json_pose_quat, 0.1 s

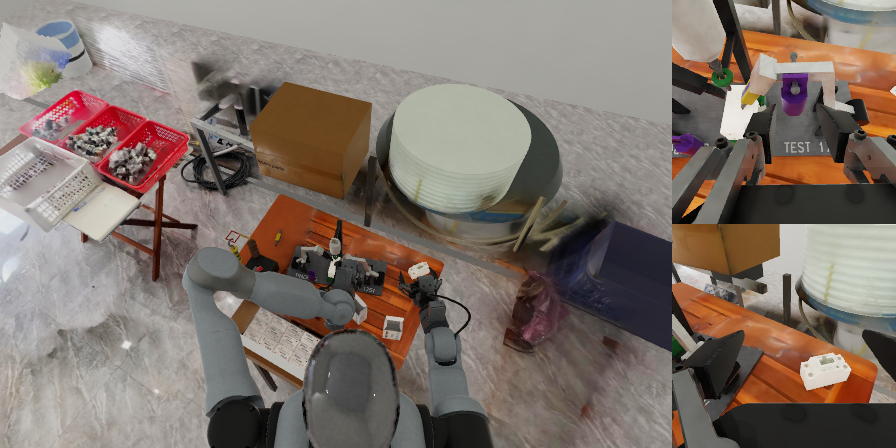R 542 -217 144, 95 14 -26, 15 -99 1, 98. L 542 -9 133, 75 -16 -64, -20 -98 1, 38. Camera -110 4 1338, 57 3 -82, 3 -100 -2
{"right": {"position": [0.542, -0.217, 0.144], "rotation": [0.043, -0.793, -0.062, -0.605], "gripper": 0.098}, "left": {"position": [0.542, -0.009, 0.133], "rotation": [0.048, 0.901, -0.090, 0.422], "gripper": 0.038}}

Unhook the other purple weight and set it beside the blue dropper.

{"left": {"position": [0.541, -0.009, 0.131], "rotation": [0.046, 0.902, -0.088, 0.420], "gripper": 0.039}}
